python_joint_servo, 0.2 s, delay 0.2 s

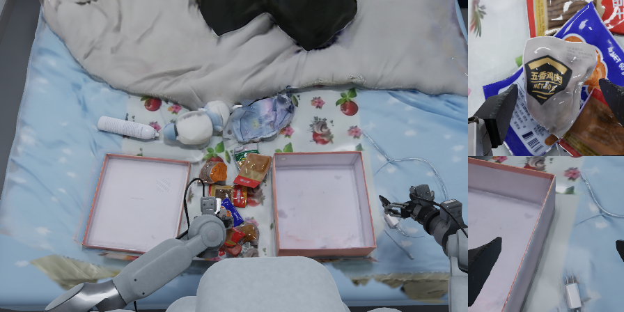R joints -96 50 62 107 26 -37 -36, 408 -432 212, 68 20 -70, 28 -96 -1, 100. L joints 48 -58 27 -104 -89 31 -68, 378 97 41, 34 -2 -94, -3 -100 1, 72. Camera 27 32 1365, 40 0 -92, -1 -100 -1
right.servo_j([-1.669, 0.875, 1.077, 1.874, 0.446, -0.653, -0.620])
right.gripper.move(0.100)
left.servo_j([0.832, -1.005, 0.473, -1.820, -1.551, 0.539, -1.180])
left.gripper.move(0.072)

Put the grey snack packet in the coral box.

left.servo_j([0.796, -0.990, 0.528, -1.804, -1.562, 0.499, -1.165])
left.gripper.move(0.059)
